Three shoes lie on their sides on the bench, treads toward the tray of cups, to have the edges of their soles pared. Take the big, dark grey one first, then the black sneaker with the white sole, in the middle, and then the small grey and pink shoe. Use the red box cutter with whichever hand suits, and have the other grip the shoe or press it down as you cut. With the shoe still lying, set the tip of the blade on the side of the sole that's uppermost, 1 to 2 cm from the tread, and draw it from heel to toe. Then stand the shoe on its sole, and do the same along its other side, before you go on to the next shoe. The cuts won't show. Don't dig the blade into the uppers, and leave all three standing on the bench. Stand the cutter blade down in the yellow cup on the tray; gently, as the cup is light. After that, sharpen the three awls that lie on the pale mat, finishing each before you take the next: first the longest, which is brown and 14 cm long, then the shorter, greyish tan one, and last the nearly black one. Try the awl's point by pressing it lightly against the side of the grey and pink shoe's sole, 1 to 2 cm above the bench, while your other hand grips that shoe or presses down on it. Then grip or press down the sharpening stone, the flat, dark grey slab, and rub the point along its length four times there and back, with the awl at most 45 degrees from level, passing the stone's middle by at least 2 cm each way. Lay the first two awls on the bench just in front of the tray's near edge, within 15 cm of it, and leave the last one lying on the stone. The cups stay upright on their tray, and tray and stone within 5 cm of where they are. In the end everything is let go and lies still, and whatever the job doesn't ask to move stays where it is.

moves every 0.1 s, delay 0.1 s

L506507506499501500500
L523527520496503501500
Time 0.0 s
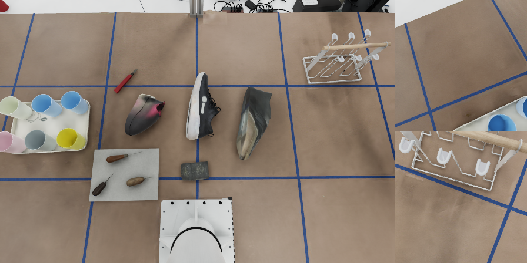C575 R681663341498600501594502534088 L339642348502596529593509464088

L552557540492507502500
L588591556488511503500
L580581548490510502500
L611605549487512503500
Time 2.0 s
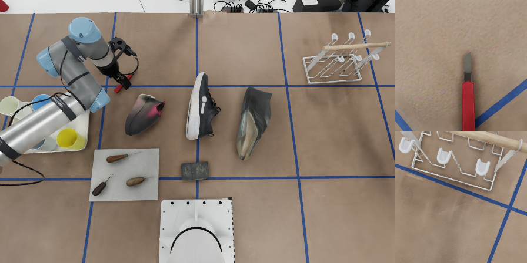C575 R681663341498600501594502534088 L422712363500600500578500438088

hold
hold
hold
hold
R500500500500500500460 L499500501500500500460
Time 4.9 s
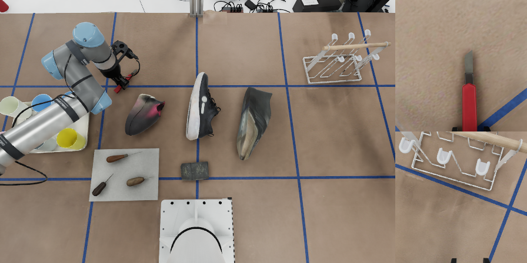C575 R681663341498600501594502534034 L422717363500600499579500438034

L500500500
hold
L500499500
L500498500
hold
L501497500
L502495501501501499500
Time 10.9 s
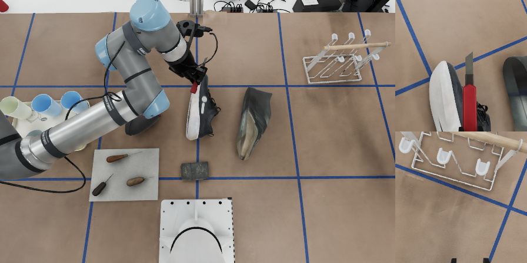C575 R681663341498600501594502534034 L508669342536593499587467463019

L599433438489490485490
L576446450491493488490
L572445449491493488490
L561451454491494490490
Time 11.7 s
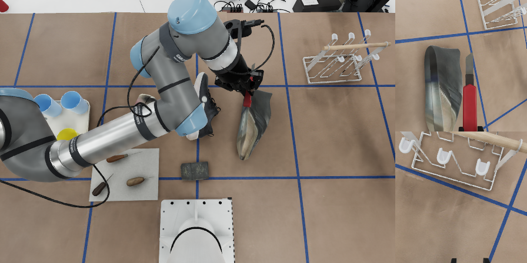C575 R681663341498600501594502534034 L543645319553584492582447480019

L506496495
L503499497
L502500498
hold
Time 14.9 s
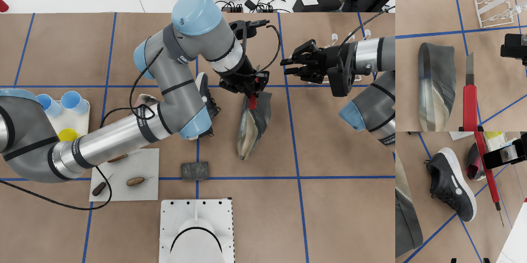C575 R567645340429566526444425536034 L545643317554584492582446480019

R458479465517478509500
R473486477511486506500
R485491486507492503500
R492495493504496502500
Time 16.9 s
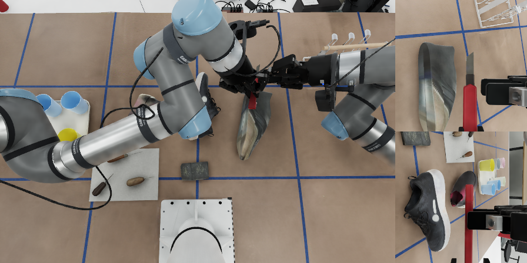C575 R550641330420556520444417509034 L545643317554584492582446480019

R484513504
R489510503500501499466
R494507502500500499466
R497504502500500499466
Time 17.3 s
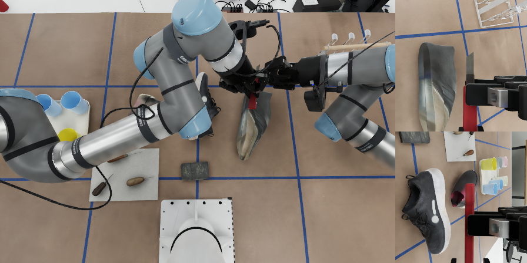C575 R546643331420557520444418509034 L545643317554584492582446480019

R499503501
R500502501500500500477
R500502500500500500490
R500501500500500500490
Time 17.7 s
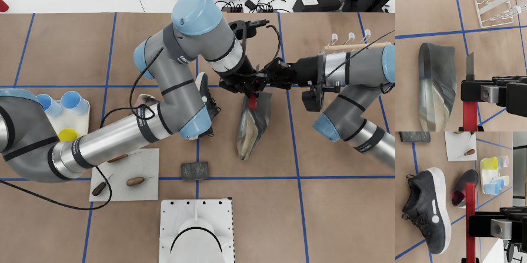C575 R546644331420557520443418509011 L545643317554584492582446481019

R500501500500500500490
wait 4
L500499500500500499521
L500499500500500499521
L500499500500500499521
L500499500500500500521
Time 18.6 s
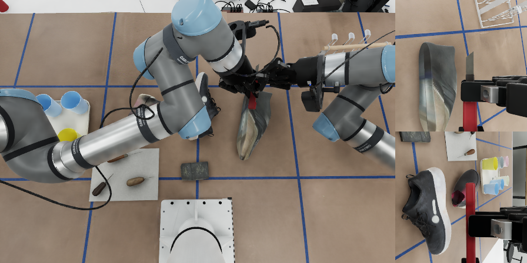C575 R545644331420557520443418509011 L545643317554584492582445481028

L500500500500500500512
hold
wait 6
R501500500488509503490 L498496504
R501500500477517506490 L495491507500500502500
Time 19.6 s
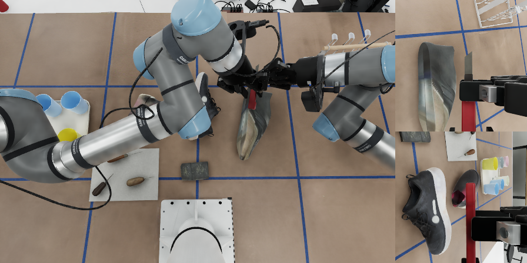C575 R546644331420557520444418509011 L545643317554584492582445481040

R501500500466524509490 L493487510
R500499500469522508490 L494487509
R500499501465525509490 L496485511501501502500
R500499501462528510490 L496485514501501503500
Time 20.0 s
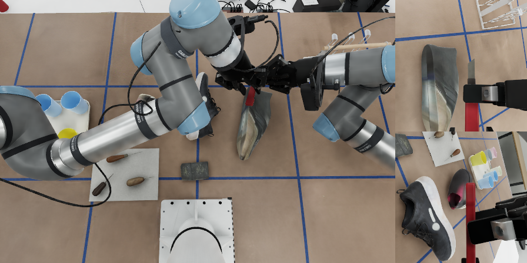C575 R546644331420557520452420536011 L543641319553585492583447481040

R499499501458530511490 L497485516501501503500
R499499501453534512490 L498486518501501503500
R499499501450536513490 L499488520501500503500
R499499501452535512490 L500490520501500503500
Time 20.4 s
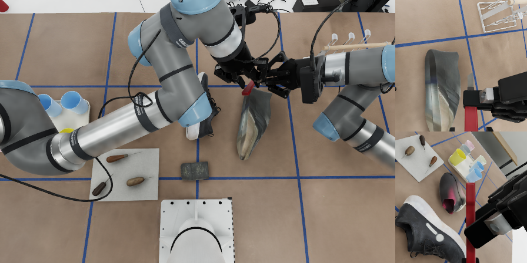C575 R546645331420557520471436571011 L542638323550586492584449480040

R499499501449537513490 L502492521501500504500
R499499501447538514490 L504495522501501504500
R499499501452535513490 L505496520501501503500
R500499501465526509490 L504497514490481504500
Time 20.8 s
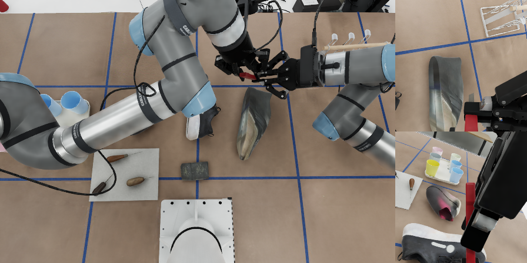C575 R546645331420557520503471596011 L542637328548588493585452479040

R500498501477516506490 L504498509479461504500
R500498501488509503490 L503498505469442505500
R500499501494504502490 L502498502463429506500
R499499500497502501490 L502498501460423506500
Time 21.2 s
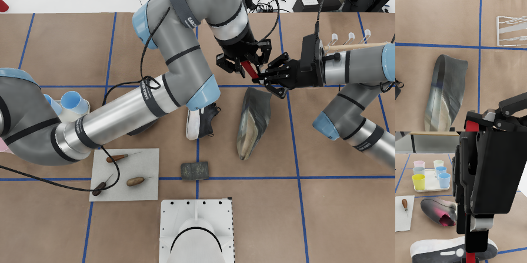C575 R546645331420557520521495598011 L543636331546588493589454509040

L502498500458420506500
L501498500457418507500
L501498500456416507500
L501498500465434505460
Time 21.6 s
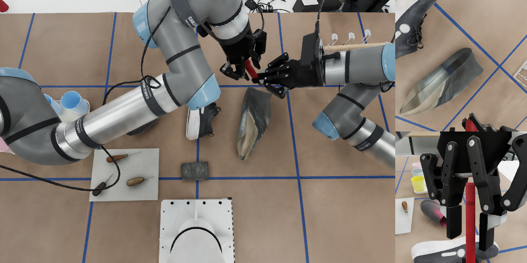C575 R546645331420557520522497597011 L543636331546588493559475577040

L501498500475452504460
L502498500484469502460
L502499500491483501490
L502499500496492500477
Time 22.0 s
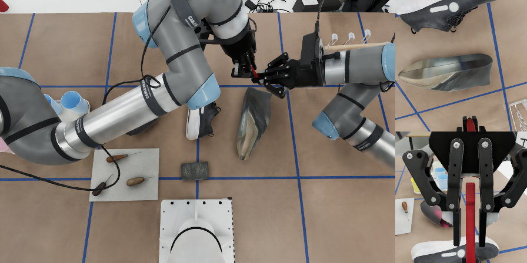C575 R546644331420557520522497598011 L543636331546588493527494596017

L502499500498496500490
L501499500499499500490
L501499500500500500490
hold
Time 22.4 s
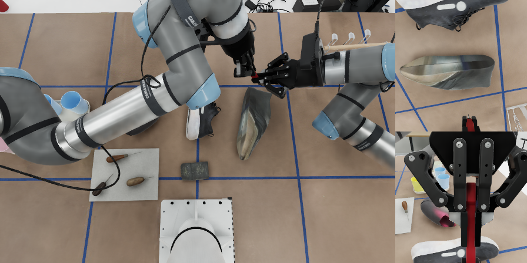C575 R546645331420557520522497598011 L543636331546588493522496598011

hold
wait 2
R500500500500500500524
R500500500500500500524
R500500500500500500524
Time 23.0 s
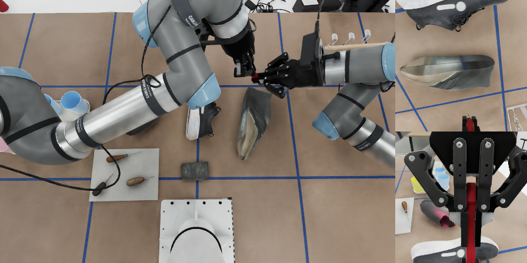C575 R546644331420557520522496598011 L543636331546588493522496597011

R500500500500500500524
R500500500500500500518
hold
hold
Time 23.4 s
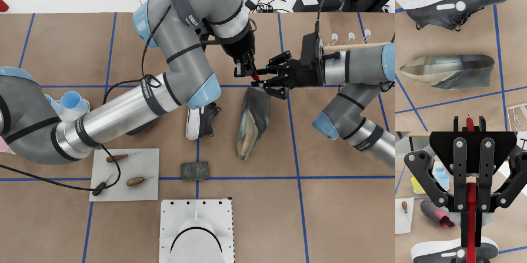C575 R546644331420557520522496598035 L543636331546588493522496597011

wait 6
R505497499
R509494498
R513491497
R515490496
R515490496
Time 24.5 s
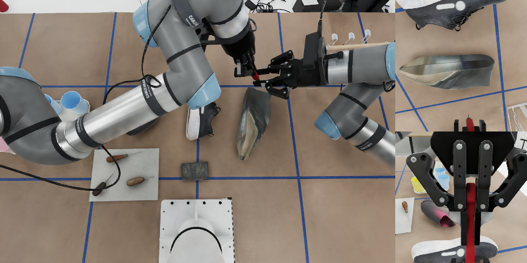C575 R548643331420557520522496598035 L543636331546588493522496597011

R514490496
R514491496
R513491496
R512492497
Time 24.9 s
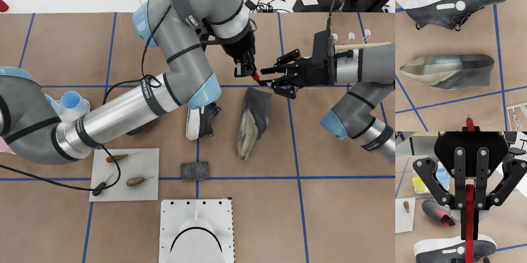C575 R551641330420557520522496598035 L543636331546588493522496597011

R510493497
R509493498
R508494498
R508494498
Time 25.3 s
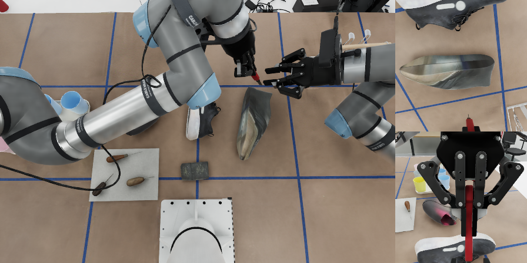C575 R554639330420557520522496598035 L543636331546588493522496597011

R507495498
R507496498
R506496498
R506496498
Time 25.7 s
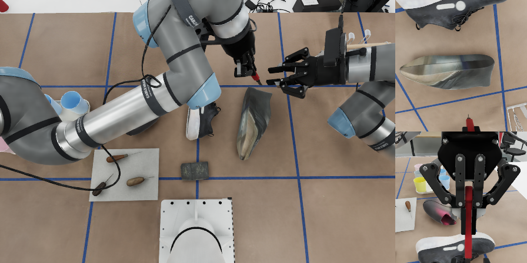C575 R555638329420557520522496598035 L543636331546588493522496597011

R505497498
R505497499
R504497499
R504497499
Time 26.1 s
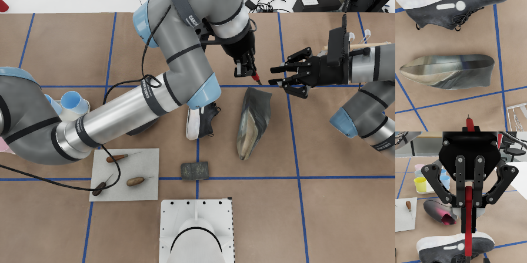C575 R556637329420557520522496598035 L543636331546588493522496597011

R504497499
R504498499
R504498499
R504498499
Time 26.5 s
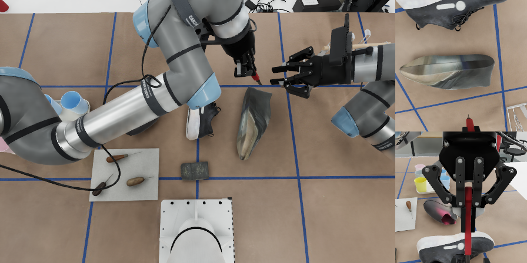C575 R557637329420557520522496598035 L543636331546588493522496597011

R504498499
R504497498
R503497498
R502498499
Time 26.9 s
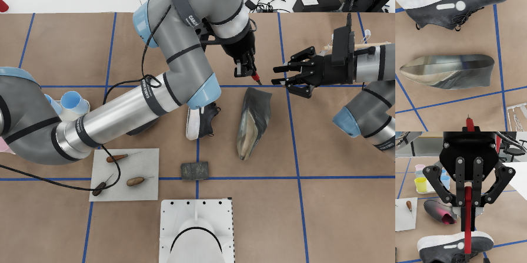C575 R558636329420557520522496598035 L543636331546588493522496597011

R502499499
hold
hold
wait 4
R502532502500500495500
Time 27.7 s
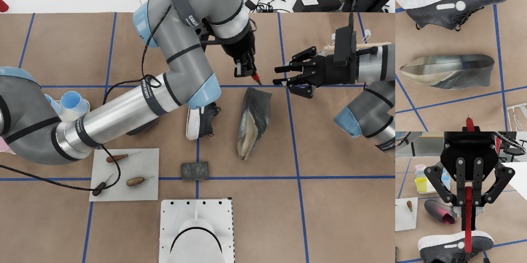C575 R558636328420557520522496598035 L543636331546588493522496597011

R510606500499499484500
R510605500499499484500
R524666488499496473500
R522633486499496478500
R518601487499497483500
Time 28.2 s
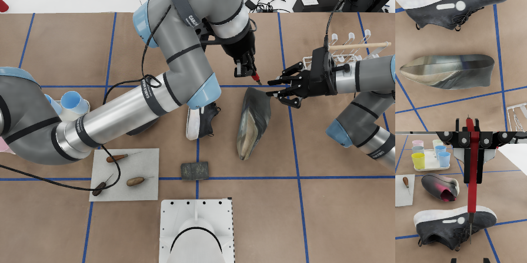C575 R561660328428567519520494598035 L543636331546588493522496597011

R521596482499496483500
R516567486499497488500
R512549490500497492500
R508530493500498495500
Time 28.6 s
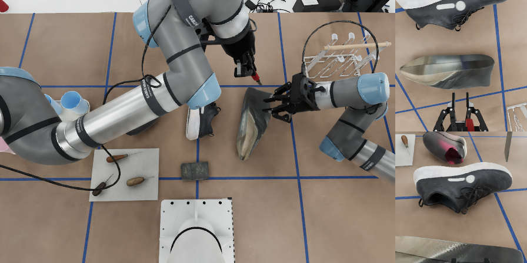C575 R566685324438577516516492598035 L543636331546588493522496597011

R504516497
R502509498
R501505499
R501503499
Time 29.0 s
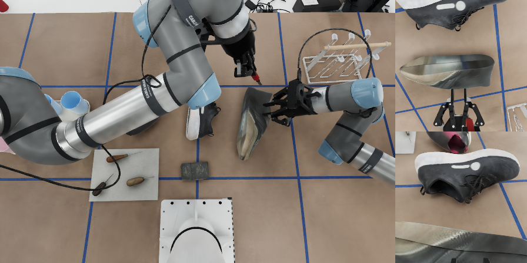C575 R567688324440578516515492599035 L543636331546588493522496597011

hold
hold
hold
hold
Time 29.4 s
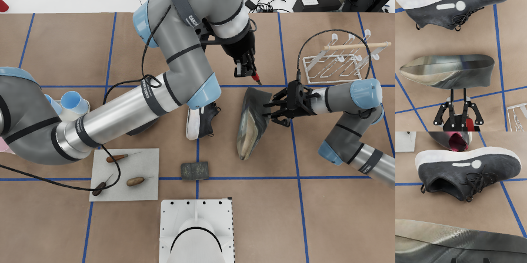C575 R567689323440579516515492599035 L543636331546588493522496597011

hold
L501500500
L502503502502502500490
L503507504505506500490
L505511507509510501490
L508516509513515501490
L510520512517519502490
L513523514520523503490
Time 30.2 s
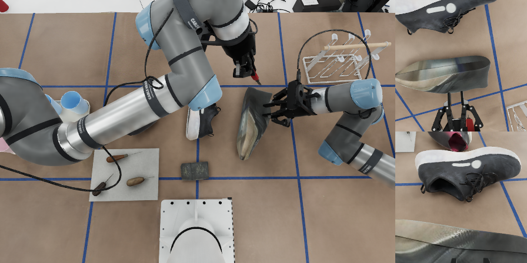C575 R567689323440578516515492599035 L544639333545589495529490595011

L514527516523527504490
L515530518525530505490
L516532519527533506490
L516533520528535507490
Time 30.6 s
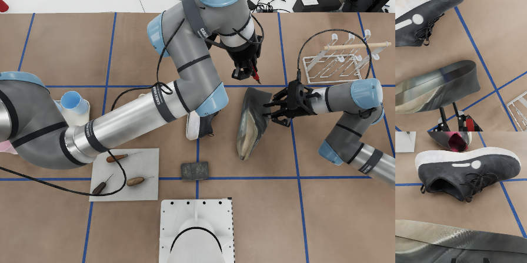C575 R567689323440578516515492599035 L547645337542591503549475583011

L517534520529537509490
L517534520530538510490
L517534519530539512490
L516533518529539513490
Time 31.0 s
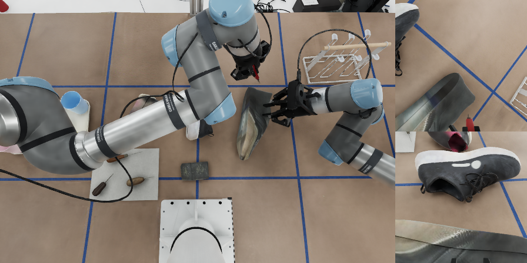C575 R567689323440578516515492599035 L550655342538592514575461553011

L516532517529539514490
L515530515528538515490
L514527514526537515490
L513525512525535515490
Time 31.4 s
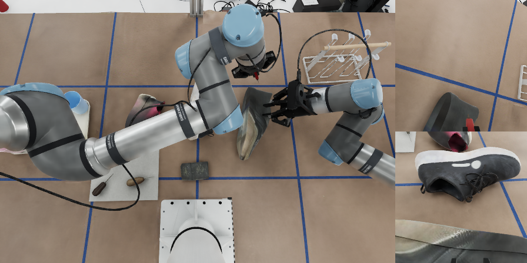C575 R567689323440578516515492599035 L553662346533591523590462521011

L512522511522532515490
L511520509520529514490
L510517508518526513490
L509514506515522512490
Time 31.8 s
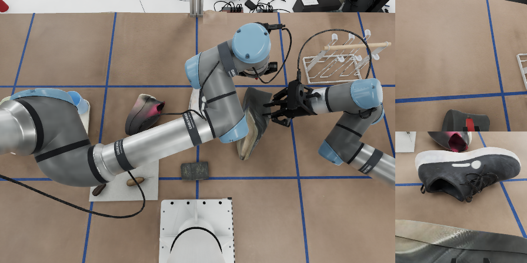C575 R567689323440578516515492599035 L556668349530590532595473489011

L508510504512518510490
L506507503509513507490
L505503501505508505490
L504501500503505502490
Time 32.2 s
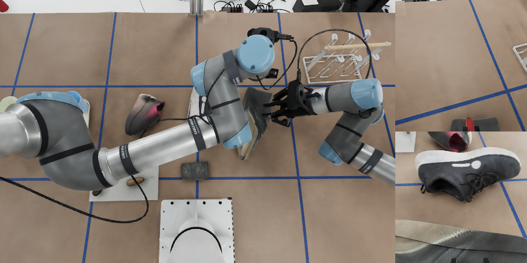C575 R567689323440578516515492599035 L557671350527589537594483471011

L503500500501502501490
L503499500
L502499500
L502498499
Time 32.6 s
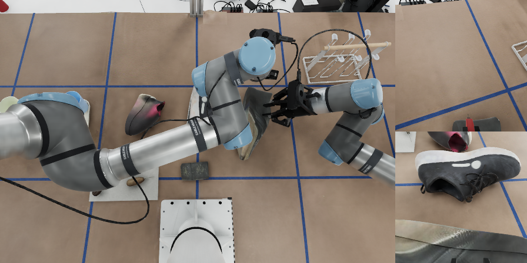C575 R567689323440578516515492599035 L558672351527589538594485468011

L502499499
hold
hold
hold
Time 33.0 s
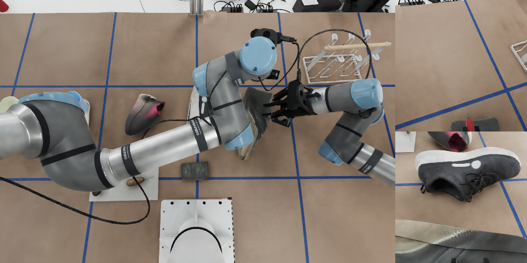C575 R567689323440578516515492599035 L558671350527589538594485468011

hold
hold
R500503500500500500466
R500505501500500500466
R500506501500500500466
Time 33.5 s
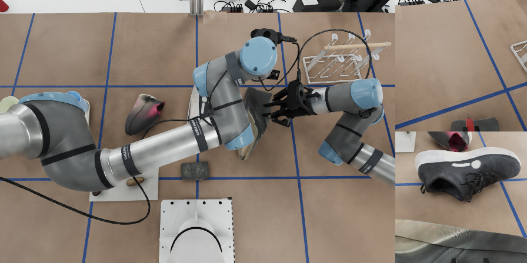C575 R567689323440578516515492599035 L558671350527589538594485468011

R500507501
R500507500500500500477
R500507500500500500492
R499506500
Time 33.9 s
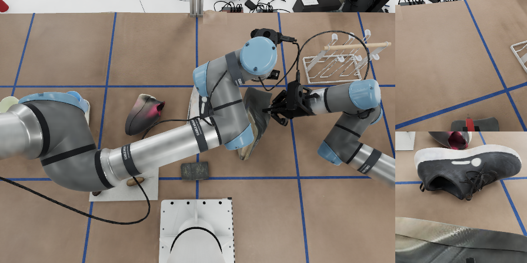C575 R567691324440578516515492599000 L558671350527589538594485468011

R499505500
R499505500
R500504500
R500504500
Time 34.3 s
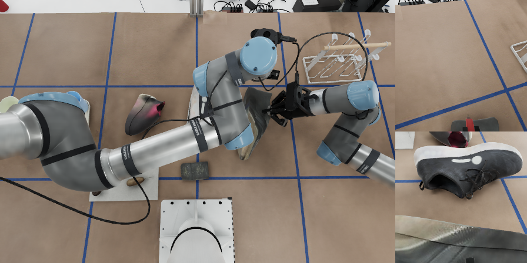C575 R567692324440579516515492599000 L558671350527589538594485468011

R500504500
R500504500
R500504500
R500504500
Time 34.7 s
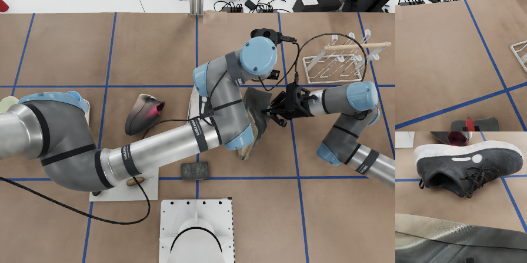C575 R567693324440579516515492599000 L558671350527589538594485468011

R499503500
R500503500
R500503500
R500504500
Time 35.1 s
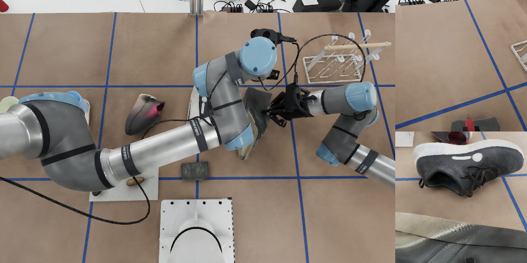C575 R567694324440578516515491599000 L558671350527589538594485468011

R501504500
R501504500
R501504499
R501504500
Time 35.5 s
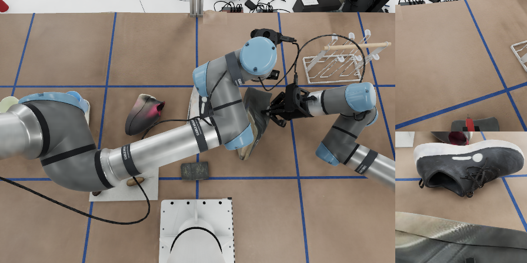C575 R567694324440578516514491599000 L558671350527589538594485468011

R501503500
R501503500
R502503500
R502503500
R502503499
R502503499
R502503499 L500505500
R502503500 L500511500
R502503500 L500517500500501501490
R502503500 L500523499
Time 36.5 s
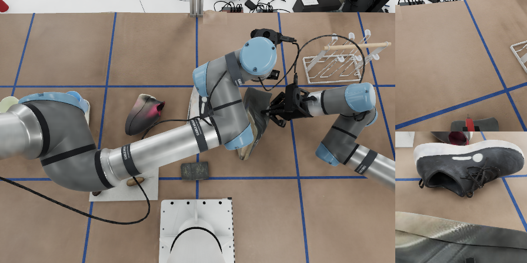C575 R567694324439578516514491599000 L558672350527589538594485468011

R502503500 L500522498
R502503499 L499519493
R502503499 L497515488
R502503499 L495513483
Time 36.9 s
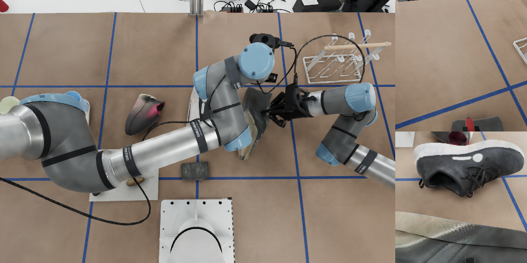C575 R567694324439578516514491599000 L558676350527589538594485468011

R502503500 L495511479
R502503500 L494509477
R502503500 L494506476
R502503500 L495503476499500501490
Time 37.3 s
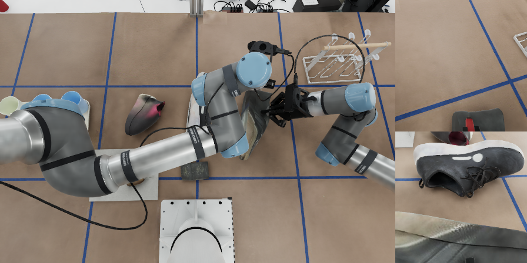C575 R567694324439578516514491599000 L557679346527589538593486468011

R502503499 L495501475
R502503499 L495500475498501501490
R502503499 L496501479
R502503500 L496501479
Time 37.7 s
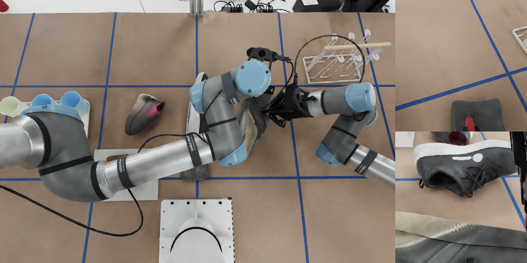C575 R567694324439578516514491599000 L556679340527589537593486467011

R502503500 L496501479498502501490
R502503500 L496501482
R502503500 L496501481
R502503499 L495501479498501502490
